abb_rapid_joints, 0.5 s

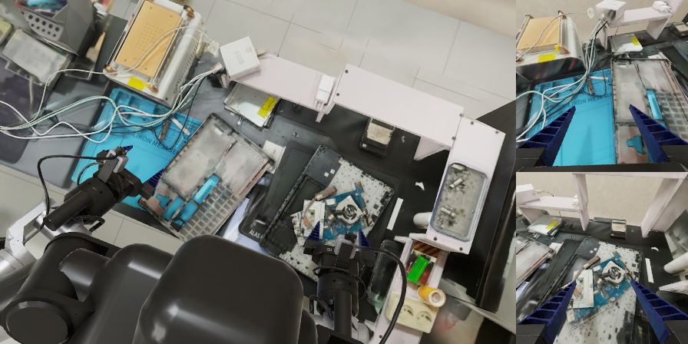R joints 48 -22 14 -143 -7 30 -88, 242 -221 117, 80 13 -58, 17 -99 2, 103. L joints 50 52 -1 -130 28 9 81, 233 314 103, 77 -22 -60, -27 -96 1, 103. Camera 180 -25 1123, 12 5 -99, 35 -94 0
T_ROB_R: MoveAbsJ [47.8,-22.1,13.5,-142.8,-6.8,30.3,-88.4], vmax, fine, tool0;
T_ROB_R: g_MoveTo 103.4;
T_ROB_L: MoveAbsJ [50.2,51.6,-1.5,-129.7,27.6,9.1,80.9], vmax, fine, tool0;
T_ROB_L: g_MoveTo 103.4;

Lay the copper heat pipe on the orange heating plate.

T_ROB_R: MoveAbsJ [46.1,-23.4,12.0,-143.1,-8.5,33.9,-87.5], vmax, fine, tool0;
T_ROB_R: g_MoveTo 99.1;
T_ROB_L: MoveAbsJ [48.0,48.9,-3.3,-132.5,25.6,14.6,81.9], vmax, fine, tool0;
